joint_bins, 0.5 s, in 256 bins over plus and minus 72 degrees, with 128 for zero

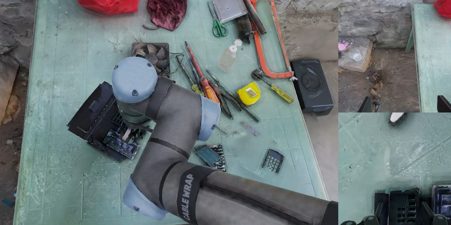R joints -30 -116 -105 -46 90 185, 413 19 32, 3 4 -100, -82 57 0, 54. L joints -45 -52 -111 -86 70 41, 371 476 421, 48 -2 -88, -1 -100 2, 87. Camera 218 -12 692, 33 -9 -94, -11 -99 5

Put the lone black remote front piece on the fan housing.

125 144 113 127 129 99 176 128 128 128 128 128 128 253
